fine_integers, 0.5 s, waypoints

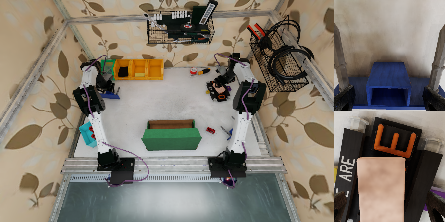R 523 -353 71, 25 10 -96, 41 -91 1, 80. L 487 439 59, 6 0 -100, -12 -99 0, 71. Camera -114 -4 840, 49 3 -87, 0 -100 -4
52285,-35309,7113,-29968,-6413,-4172,7981,48720,43888,5942,-31341,1865,-952,7140

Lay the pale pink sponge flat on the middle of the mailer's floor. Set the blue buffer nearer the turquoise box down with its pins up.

51879,-34842,4520,-29961,-6344,-3905,7962,49108,43861,4741,-31372,1862,-1213,7228
